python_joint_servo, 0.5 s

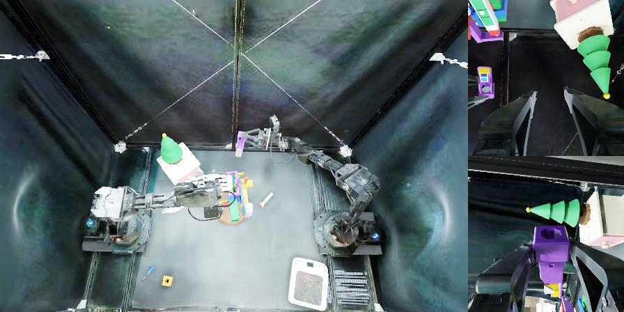R joints -56 13 19 -63 -52 132, 349 -38 279, 20 98 -3, 12 -5 -99, 36. L joints 1 10 -25 39 108 94, 147 97 356, 60 12 -79, -15 99 4, 30. Camera -217 19 1256, 44 -1 -90, 1 -100 2
right.servo_j([-0.978, 0.218, 0.335, -1.096, -0.901, 2.305])
right.gripper.move(0.036)
left.servo_j([0.021, 0.176, -0.431, 0.681, 1.877, 1.645])
left.gripper.move(0.030)

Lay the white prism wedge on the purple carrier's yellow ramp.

right.servo_j([-0.948, 0.366, 0.300, -1.128, -0.949, 2.294])
right.gripper.move(0.000)
left.servo_j([0.214, 0.287, -0.532, 0.394, 1.844, 1.694])
